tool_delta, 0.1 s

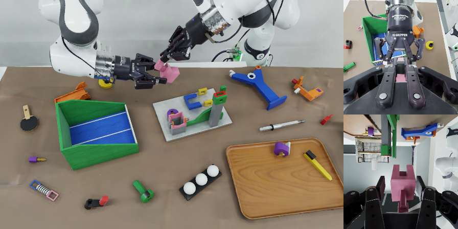R -12 654 625, 96 26 7, -7 1 100, 54. L -7 578 629, -71 71 -6, -8 0 100, 15. Camera 896, 2 82 58, 100 -2 0

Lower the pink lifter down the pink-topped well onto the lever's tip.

R500505433499509500499 L496494505501497498485
